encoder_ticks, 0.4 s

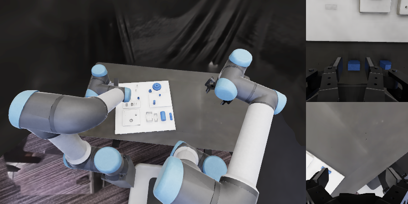R joints -204 -116 116 -90 -89 18, 334 -250 306, 0 2 -100, -68 -73 -1, 85. L joints -183 -84 132 -138 -90 76, 416 356 58, 0 0 -100, -98 -17 0, 35. Camera -151 37 1080, 48 3 -87, 8 -100 1
-275,727,3372,1024,1034,2256,85,-38,1096,3546,480,1022,2918,35

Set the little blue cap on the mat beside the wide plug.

-275,727,3372,1024,1034,2256,85,-64,1102,3540,479,1022,2789,35
